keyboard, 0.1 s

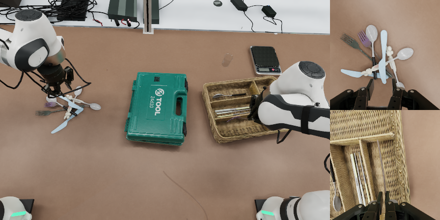R 405 768 367, -2 100 0, 9 0 -100, 10. L -374 771 470, 0 100 0, 56 0 83, 39. Camera 903, 5 89 45, 100 -6 0

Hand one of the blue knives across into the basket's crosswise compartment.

R> f9 x10 L> a6 f6 w2 i1 l1 x13
